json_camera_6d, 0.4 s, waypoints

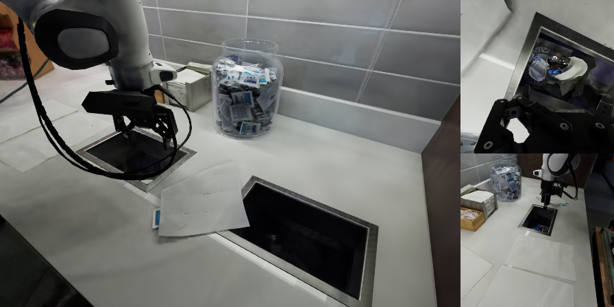R -208 -17 590, -2 79 62, -99 -11 10, 88. Camera 394, 2 -79 -61
{"arm": {"position": [-0.208, -0.017, 0.590], "rotation": [-0.148, 0.609, -0.779, -0.989, -0.108, 0.103], "gripper": 0.088}}

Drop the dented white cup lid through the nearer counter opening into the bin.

{"arm": {"position": [-0.207, -0.053, 0.558], "rotation": [-0.138, 0.599, -0.789, -0.990, -0.100, 0.096], "gripper": 0.088}}
